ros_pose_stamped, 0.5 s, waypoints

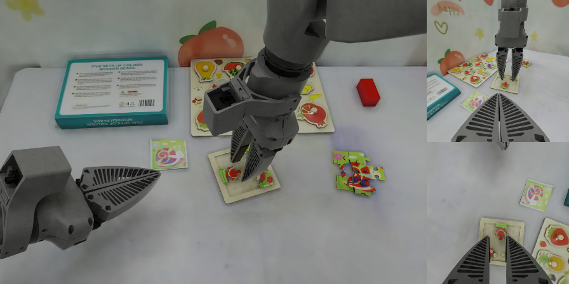R 554 -35 38, -6 12 -99, 93 37 -1, 34. L 503 115 99, 47 -74 -48, -84 -54 0, 0. Camera 256 45 584, 54 -5 -84, -4 -100 3
right_pose: {position: {x: 0.5538, y: -0.0349, z: 0.0377}, orientation: {x: -0.560, y: -0.826, z: -0.034, w: 0.059}}
right_gripper: {position: 0.0335}
left_pose: {position: {x: 0.5029, y: 0.1150, z: 0.0986}, orientation: {x: 0.755, y: -0.413, z: 0.447, w: 0.244}}
left_gripper: {position: 0.0000}

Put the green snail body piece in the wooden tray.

right_pose: {position: {x: 0.5527, y: -0.1575, z: 0.0426}, orientation: {x: -0.300, y: -0.954, z: -0.012, w: 0.018}}
right_gripper: {position: 0.0351}
left_pose: {position: {x: 0.5030, y: 0.1149, z: 0.0986}, orientation: {x: 0.756, y: -0.413, z: 0.447, w: 0.243}}
